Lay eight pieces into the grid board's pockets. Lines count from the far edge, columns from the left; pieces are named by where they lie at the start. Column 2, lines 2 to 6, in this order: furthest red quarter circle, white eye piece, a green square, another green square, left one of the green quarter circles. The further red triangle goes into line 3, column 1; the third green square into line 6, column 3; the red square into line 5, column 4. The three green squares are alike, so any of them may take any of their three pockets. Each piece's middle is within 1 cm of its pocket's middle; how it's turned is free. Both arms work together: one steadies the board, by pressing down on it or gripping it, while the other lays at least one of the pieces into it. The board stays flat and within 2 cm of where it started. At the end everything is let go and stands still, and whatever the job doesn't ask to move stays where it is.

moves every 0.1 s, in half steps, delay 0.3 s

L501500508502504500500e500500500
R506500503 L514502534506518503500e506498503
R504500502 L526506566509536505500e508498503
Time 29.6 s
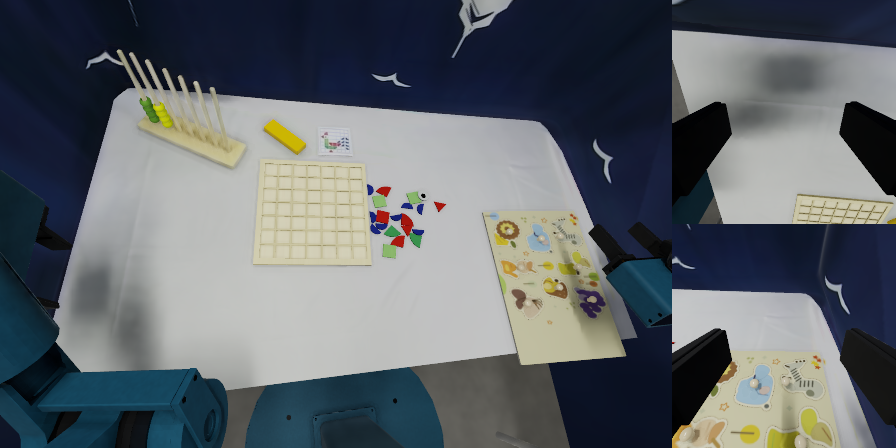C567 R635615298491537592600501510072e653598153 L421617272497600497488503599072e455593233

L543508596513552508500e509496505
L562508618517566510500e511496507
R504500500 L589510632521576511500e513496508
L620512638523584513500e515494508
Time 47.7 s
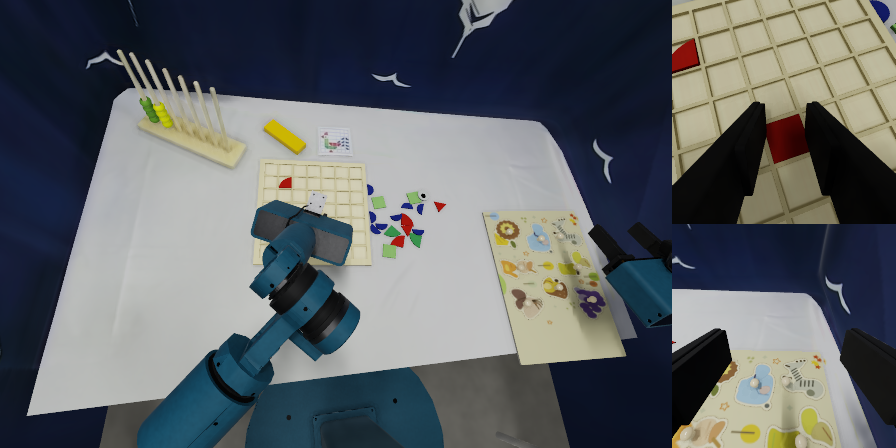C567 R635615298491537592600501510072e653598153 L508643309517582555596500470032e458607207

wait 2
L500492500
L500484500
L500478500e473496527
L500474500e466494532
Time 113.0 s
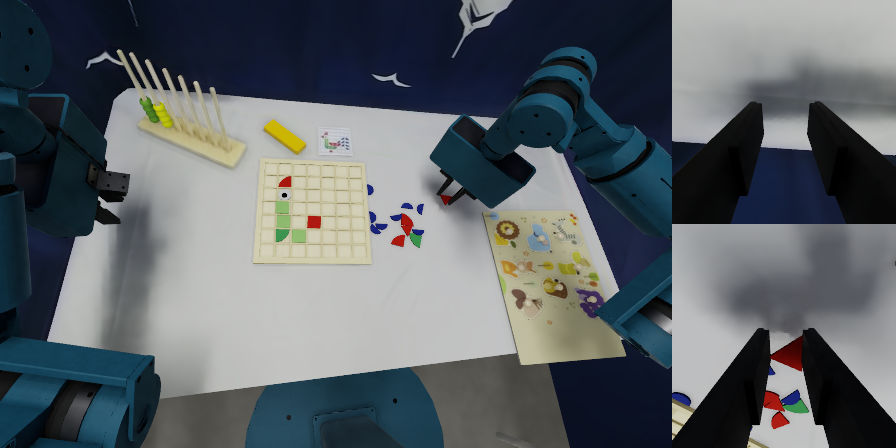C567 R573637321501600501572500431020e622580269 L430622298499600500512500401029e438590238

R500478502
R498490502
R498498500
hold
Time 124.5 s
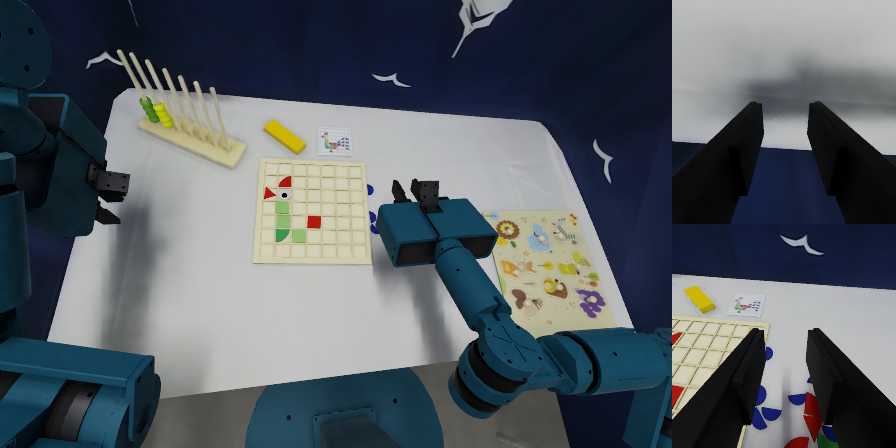C567 R544619315489551586599500513026e625598244 L430622298499600500512500401029e438590238

done
